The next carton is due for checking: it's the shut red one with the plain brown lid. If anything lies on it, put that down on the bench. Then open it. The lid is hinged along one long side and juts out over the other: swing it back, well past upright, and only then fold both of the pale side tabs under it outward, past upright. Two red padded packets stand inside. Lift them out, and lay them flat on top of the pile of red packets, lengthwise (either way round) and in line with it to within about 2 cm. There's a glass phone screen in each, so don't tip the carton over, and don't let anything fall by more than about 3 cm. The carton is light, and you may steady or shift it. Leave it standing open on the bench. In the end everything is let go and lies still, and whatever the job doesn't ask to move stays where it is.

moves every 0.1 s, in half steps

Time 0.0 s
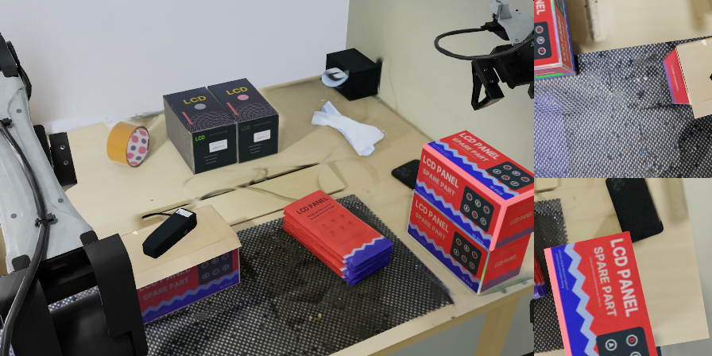C536 R587625464486588545595499532098 L421622401487589544595498532098

L518518515496516499500
L537536533493532497500
L533536532493530497500
L539536538494538500492
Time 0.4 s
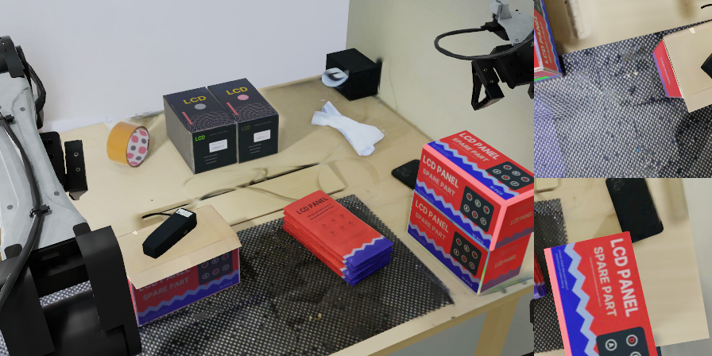C536 R587625464486588545595499532098 L425626405492591541598498522096

L547534541496544500492
L557538547496554500491
L558542549494556500495
L558542549494558500493
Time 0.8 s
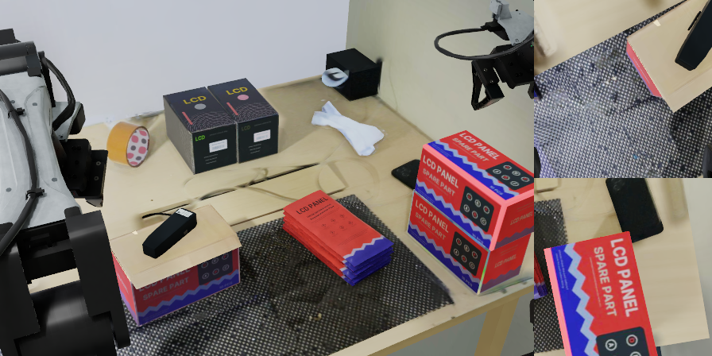C536 R587625464486588545595499532098 L432632412502592538600499497086

L559540548496558500495
L558528551499558502493
L556518555503558503495
L556518557503558503486
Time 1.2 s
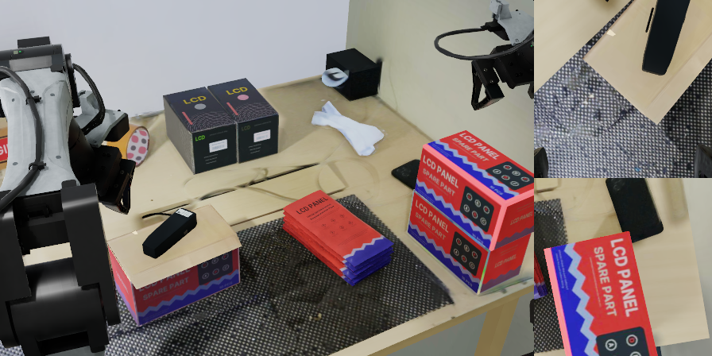C536 R587625464486588545595499532098 L439638419511594533596499472078

L556518557503558503488
L556520551501556503494
L550518544500550500500
L544514538500542500500
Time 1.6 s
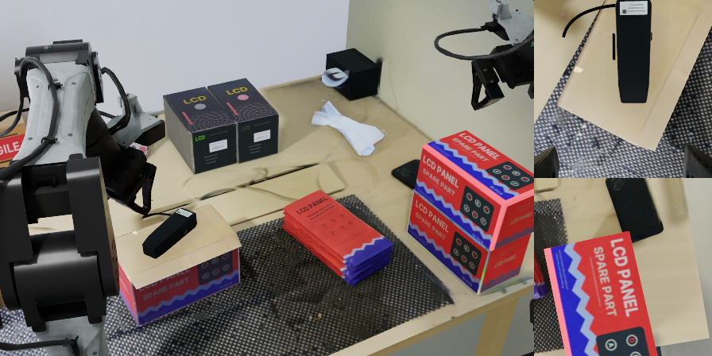C536 R587625464486588545595499532098 L448644428518595525584499445067

L538508529503534499500
L533506525503530499500
L528502521503524499500
L525500520503520497500
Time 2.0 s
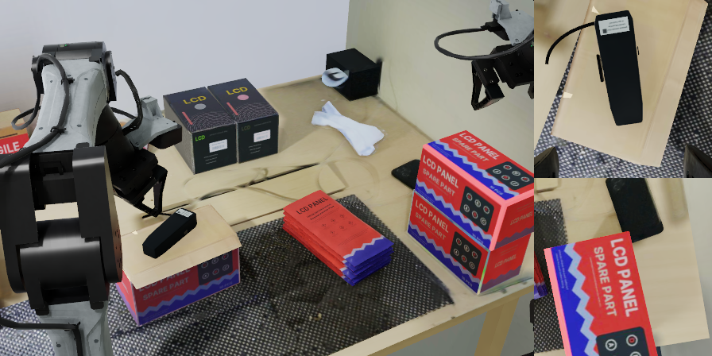C536 R587625464486588545595499532098 L451647431521595522576499435067

L523500517501518496500
L523500517501518496500
L517498511503512499500
L509496503503506499500
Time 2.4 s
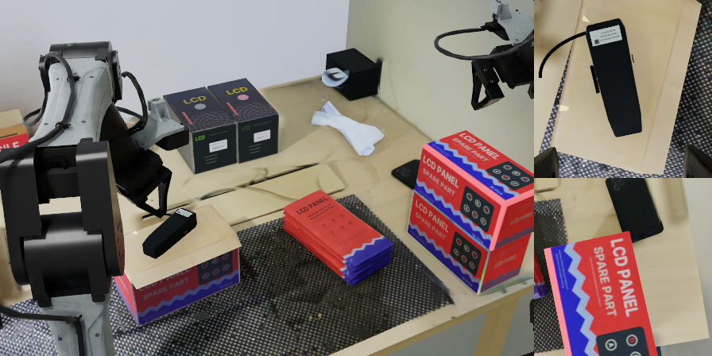C536 R587625464486588545595499532098 L453648432522596520572498430067

L506494502
L506494502
L506494502
L506494502
L506494502
L506494502
L504494501
L504494501
L504494501
L504494501
L504494501
L504494501
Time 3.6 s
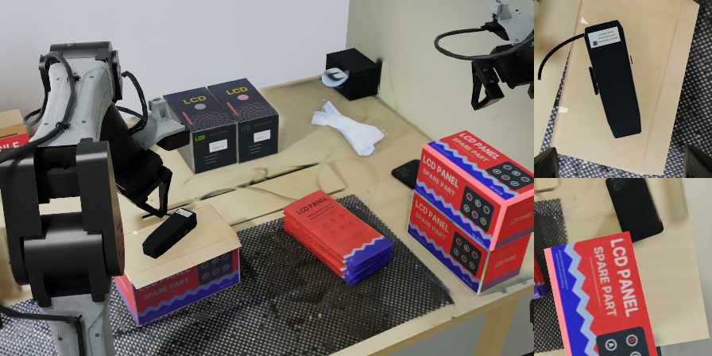C536 R587625464486588545595499532098 L453648432522595520571498430067

L504494501
L502494501
L502494501
L502496501
L502496501
L500496500
L502494501
L500496500
L500496500
L500496500
L511520511502486501500
L522548521503474503500
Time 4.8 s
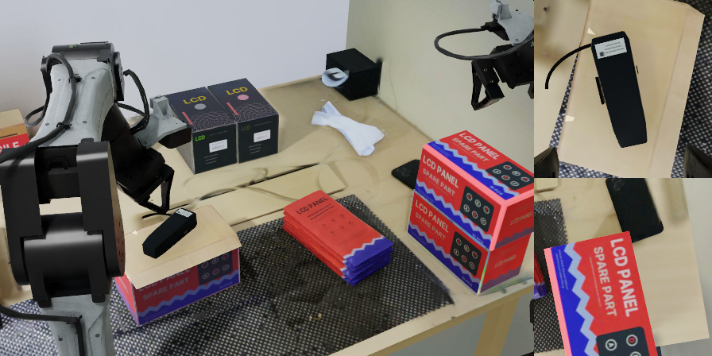C536 R587625464486588545595499532098 L454649435522594524572501430067

L526574516493468502500
L518586509485464501500
L507584511484462503500
L499586504484470503500
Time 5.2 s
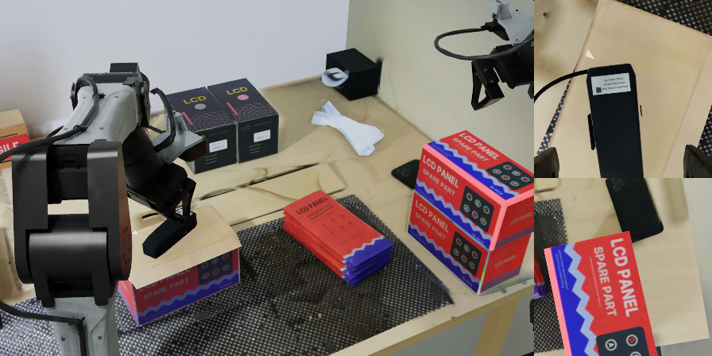C536 R587625464486588545595499532098 L459658439520594527580500440067

L494588498484476503500
L491582490486484503500
L492572488488488504500
L494554487488492504500
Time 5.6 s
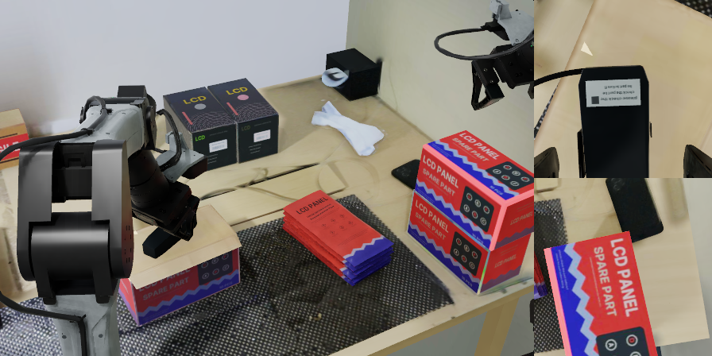C536 R587625464486588545595499532098 L459667439519595526583499445067

L493540489488494504500
L493532491490494505495
L492530493490494505495
L492530493490494503492
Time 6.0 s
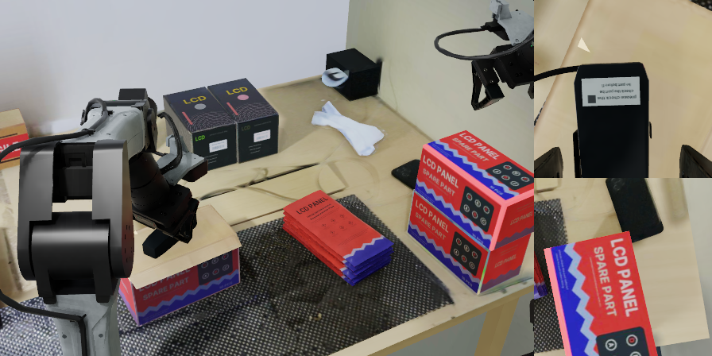C536 R587625464486588545595499532098 L459667439518595526583499445061

L492530493490494503492
L495530492492494504492
L493530491490494503492
L493530491490494503492
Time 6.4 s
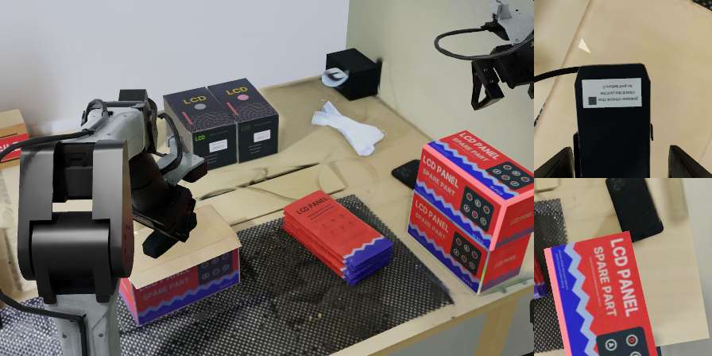C536 R587625464486588545595499532098 L459668439518595526584499445051

L493528491490496503492
L493528491490496503492
L493528491490496503492
L493528491490496503492
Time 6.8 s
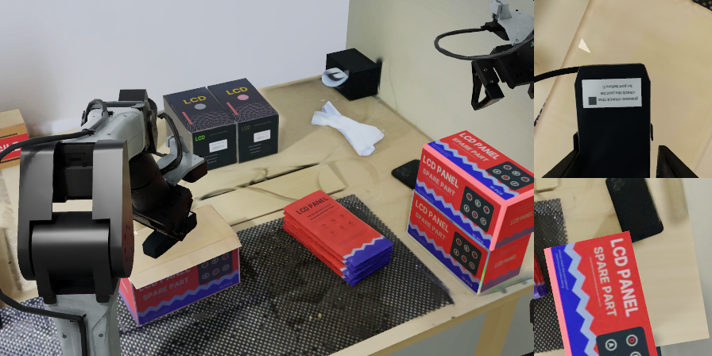C536 R587625464486588545595499532098 L459668439518595526584499445038

L493528491490496503492
L493524491492496504492
L495518492494496504492
L496514494495496502492
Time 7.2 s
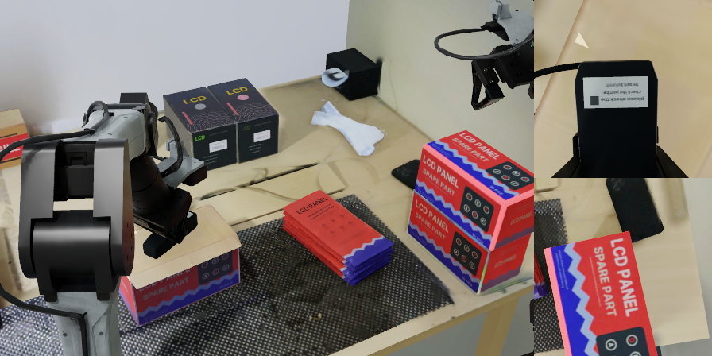C536 R587625464486588545595499532098 L459669439518595524584498445032

L496514492495496502495
L496514492495496502495
L491468497501498503506
L483422500508498501500
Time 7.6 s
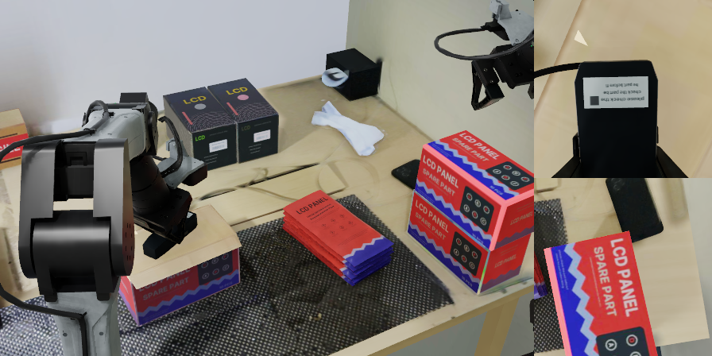C536 R587625464486588545595499532098 L459669439518595524584498446032

L478404492513498500500
L476396491520500499500
L478422490515500499500
L487446500513502499500
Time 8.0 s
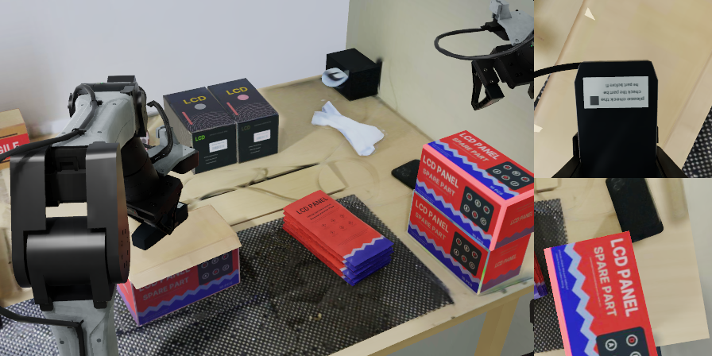C536 R587625464486588545595499532098 L456661435517596522585497447032

L496470505509502499500
L497480503506502500500
L497480503506502500500
L497480503506502500500
L497480503506502500500
L497480503506502500500
L497480503506502500500
L497480503507500498500
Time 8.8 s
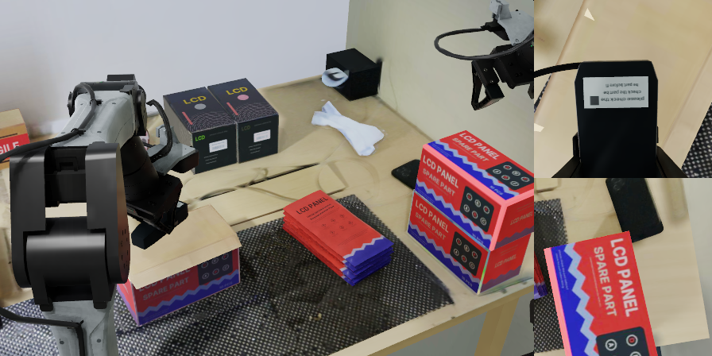C536 R587625464486588545595499532098 L456660434517596522584498446032

L498480506507500498500
L498480506507500498500
L498480506507500498500
L498480506507500498500
L499482504507500498500
L499482504507498498500
L499482504
L499484504
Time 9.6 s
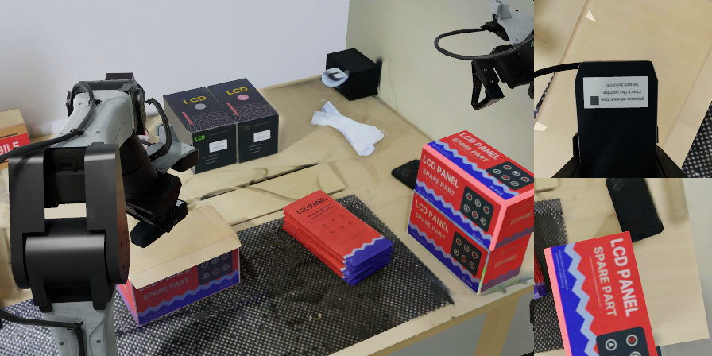C536 R587625464486588545595499532098 L456660434517596523584498446032

L499486504
L499486504
L499486504
L499486504
L499486504
L500488504
L500492504
L500496504
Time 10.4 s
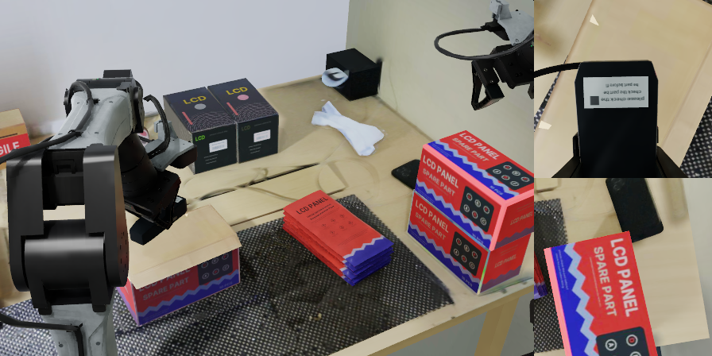C536 R587625464486588545595499532098 L456658435517595524584499446032

hold
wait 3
L480500480500494500500
L461500456501490498500
L459504449501490498500
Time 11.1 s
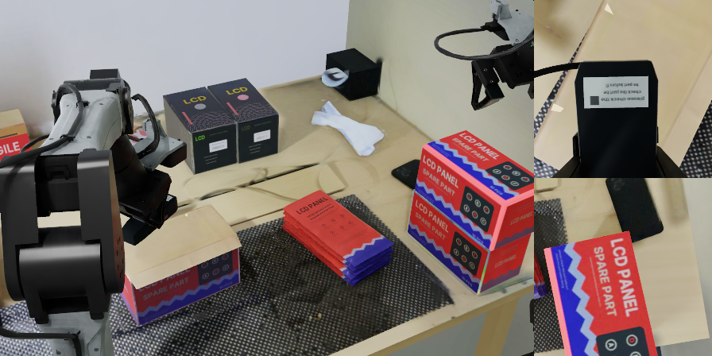C536 R587625464486588545595499532098 L453657433517595527586499449032

L460512440496490499500
L460520436492490499500
L451526426490488498500
L465524440490492498500
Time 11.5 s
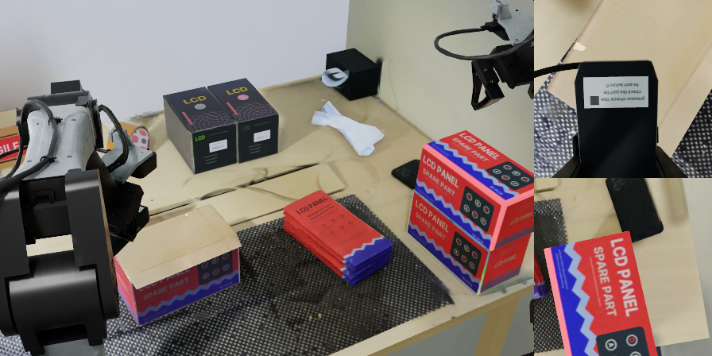C536 R587625464486588545595499532098 L443655423514594530591500458032

L467524439492492499500
L462528435493490497500
L451530424491486497500
L469526446493492497500
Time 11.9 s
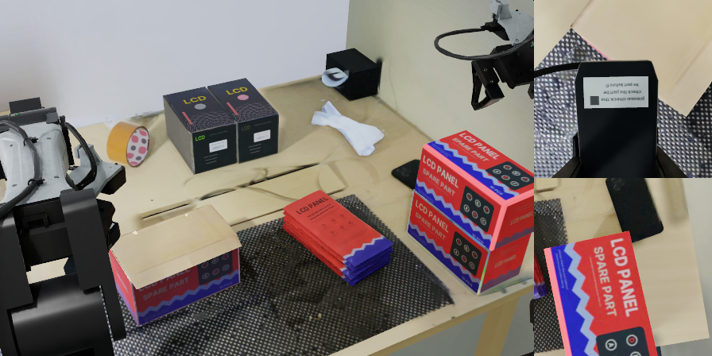C536 R587625464486588545595499532098 L435656414511594531594500467032

L475544452493494497500
L475564452493490497500
L465578446493486497500
L471586451493484497500
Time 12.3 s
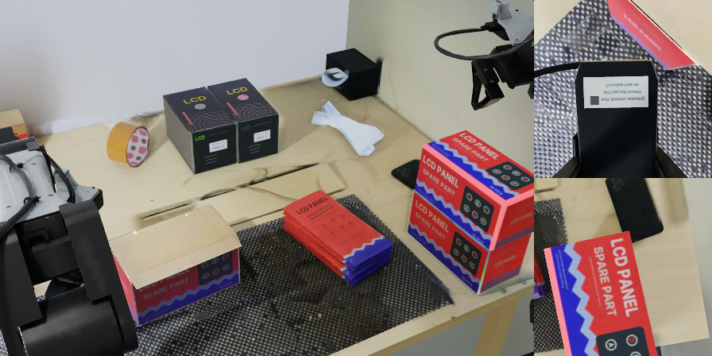C536 R587625464486588545595499532098 L428663408508594533597501475032

L480592456490484498500
L486598456488482498500
L491580462488486498500
L493582461487486495500
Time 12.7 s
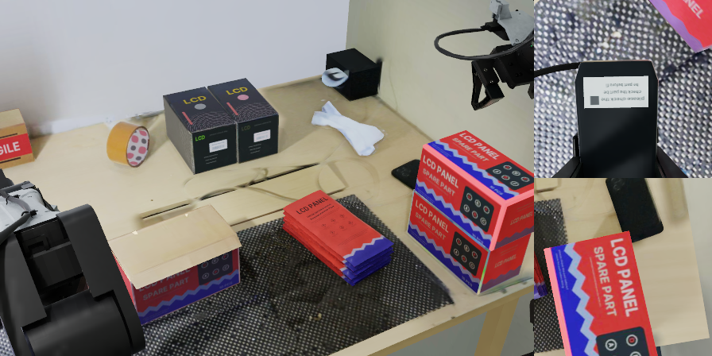C536 R587625464486588545595499532098 L425674404505594533598501482032

L495590466487486495500
L501600464485486494500
L506604466482490491500
L508604467482494491500
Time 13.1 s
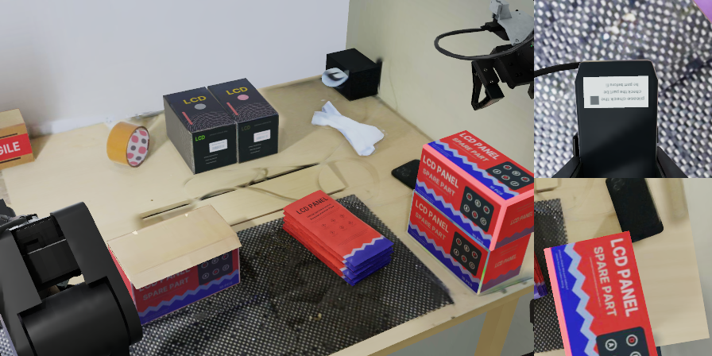C536 R587625464486588545595499532098 L423685403503594535599502487032

L509590469483496494500
L514578469483496494500
L513558471485496494500
L513544471485498494500
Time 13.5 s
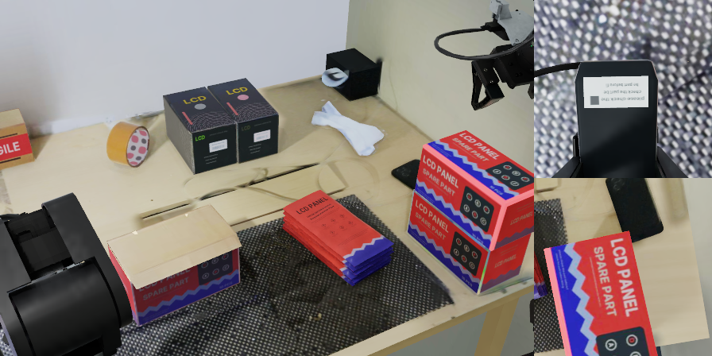C536 R587625464486588545595499532098 L423692403503594534599501487032

L512536473485498494528
L512534473487498495528
L512534474487498495515
L512534473487498495500
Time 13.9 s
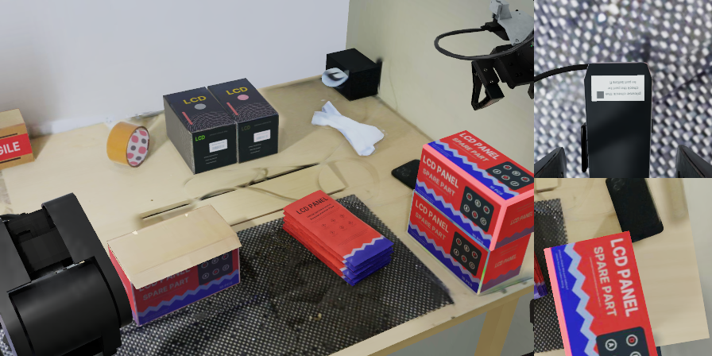C536 R587625464486588545595499532098 L423692403503594534599501487059

L512534473485498494500
L512534473487498495500
L506492483491498497500
L498450493496498500500
L507416505503494503500
L516402514511492506500
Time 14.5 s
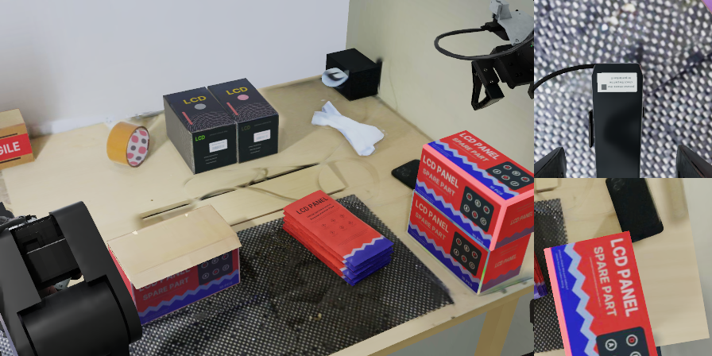C536 R587625464486588545595499532098 L423685402503594533599501488059

L538414506511480504495
L552422502514472503495
L560428505516464502492
L563430509517458500492
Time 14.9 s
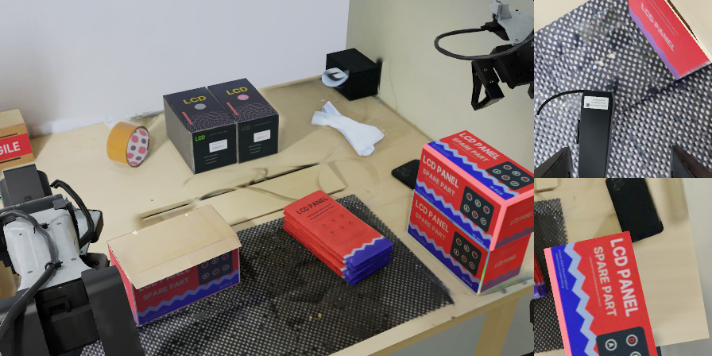C536 R587625464486588545595499532098 L433666404496588547600506497051

L559446513516456497492
L551460517514454497492
L547478517510454497492
L545486521508454501492
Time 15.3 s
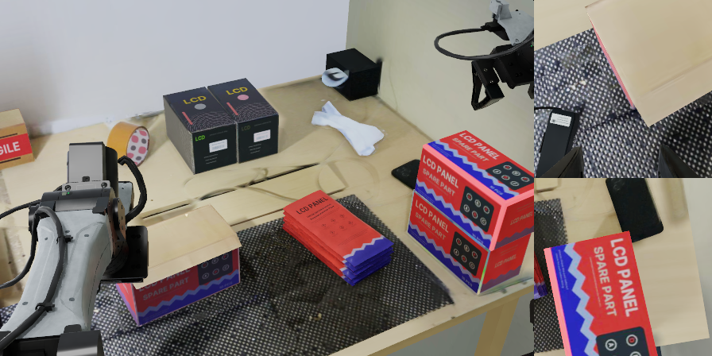C536 R587625464486588545595499532098 L446657408492583555599503510039

L543486522510454502492
L542484524511454504492
L543484527512452507492
L546482530514452507492
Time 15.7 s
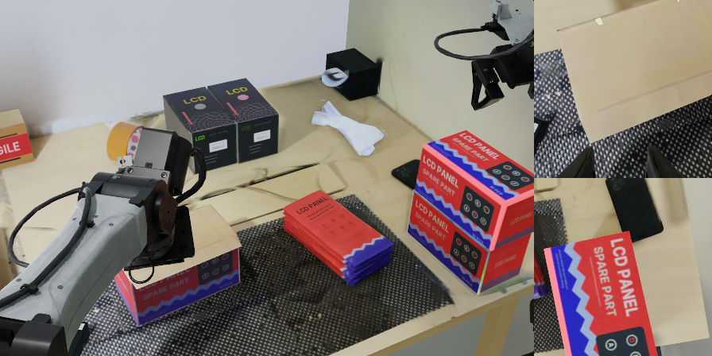C536 R587625464486588545595499532098 L458653412484579559597501524027

L521492518510460508492
L517492517512460509492
L522490517511464511492
L530490522513468511492
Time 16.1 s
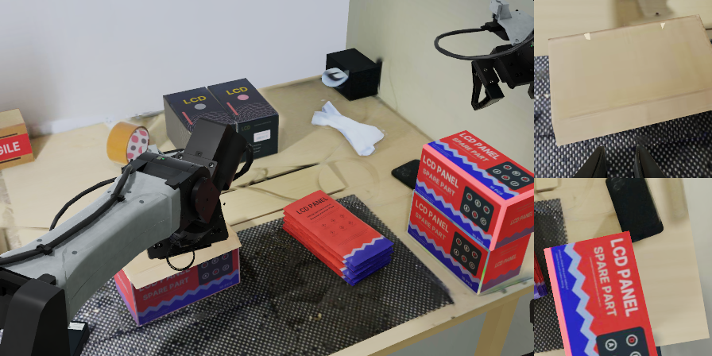C536 R587625464486588545595499532098 L466649416476576561593500537015

L519494518511472511493
L512496513510474512494
L511496511508478512495
L511500511507482511495
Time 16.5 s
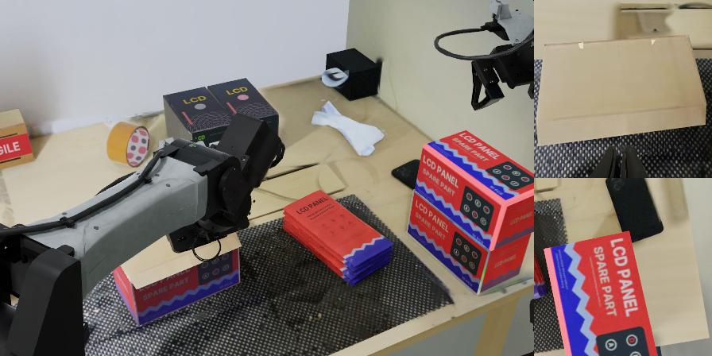C536 R587625464486588545595499532098 L470647418470573562589499545005

L509502510505484510495
L508504507504486512500
L508504507504488512500
L499512502500492513500
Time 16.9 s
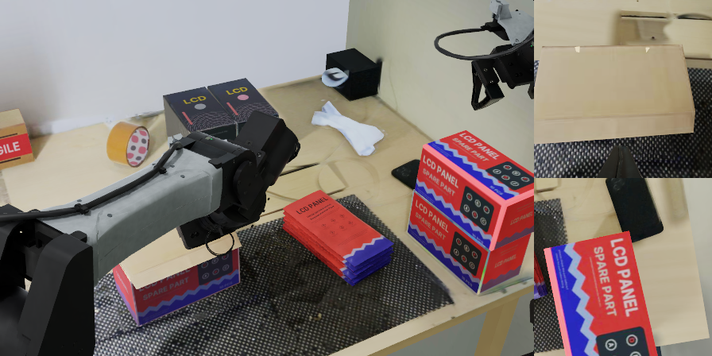C536 R587625464486588545595499532098 L472646419467571562587497550000

L493518497498494512506
L491520497495496513500
L491520497495496513500
L491520497495496513500
L491520497495496513500
L491520497495496513500
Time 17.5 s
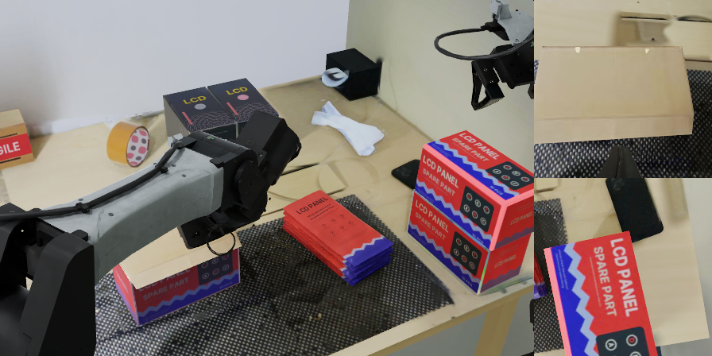C536 R587625464486588545595499532098 L473646419466570562586497551000

L491520497495496513500
L493518497496498511500
L497514497497498509500
L498512495497500507500
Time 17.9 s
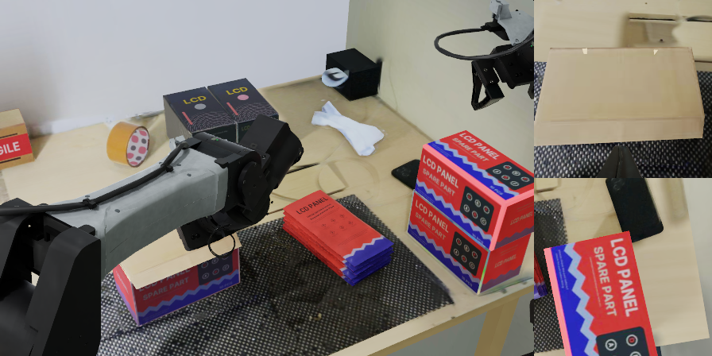C536 R587625464486588545595499532098 L472647419462570561585501552000

L500510496
L499510497
L500510496
L500510496
L500510496
L501510496
L501510496
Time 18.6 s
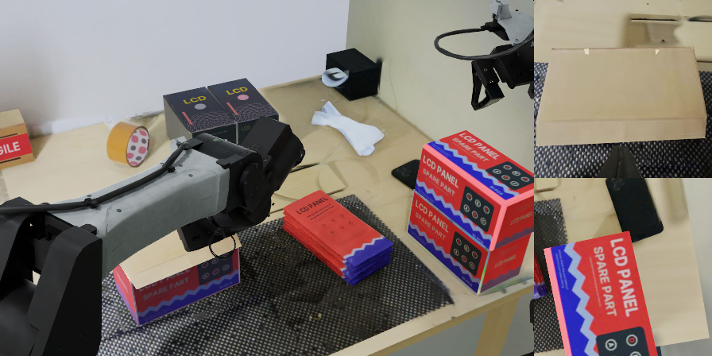C536 R587625464486588545595499532098 L472647419461569561585501552000

L501508498
L499510497
L499510497
L499508497
L501506498
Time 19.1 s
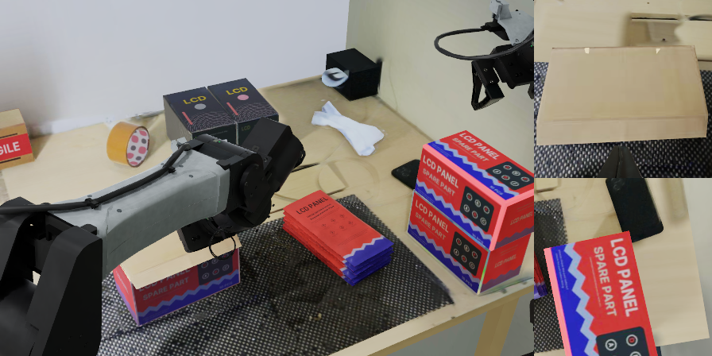C536 R587625464486588545595499532098 L472647419461569561585502552000

L501506498
L501506498
L501506498
L501506498
L500506500
L500506500
L500504500
hold
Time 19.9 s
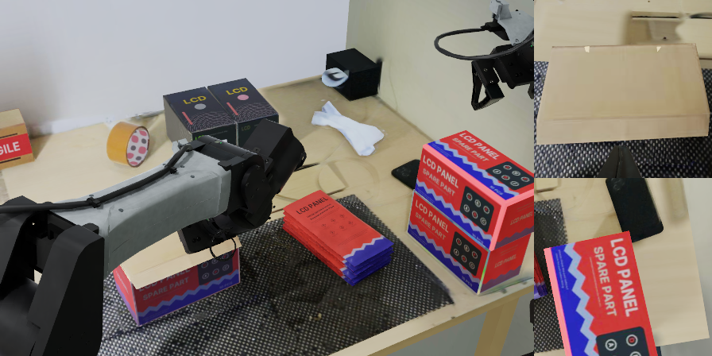C536 R587625464486588545595499532098 L472648419461569561585503552000

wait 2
L501530496507500503500
L502560494514500507500
L499548491511498506500
L495542492512498509500
